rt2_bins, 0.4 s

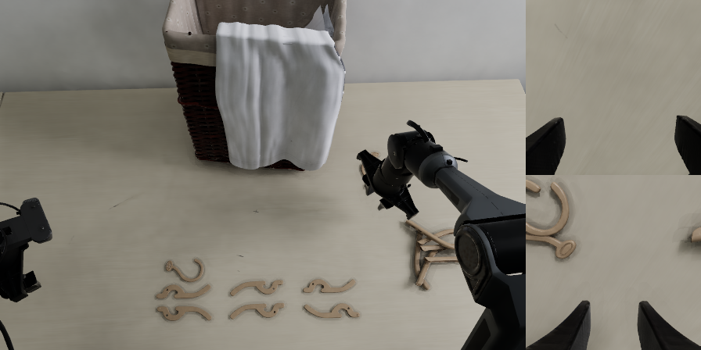R 373 -253 65, 2 -1 -100, -85 -53 -1, 33. L 205 427 124, 2 2 -100, -84 -54 -2, 79. Camera -2 3 855, 48 -1 -88, 0 -100 1

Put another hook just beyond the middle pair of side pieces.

0 152 117 128 128 127 121 168 128 128 128 128 128 128 50
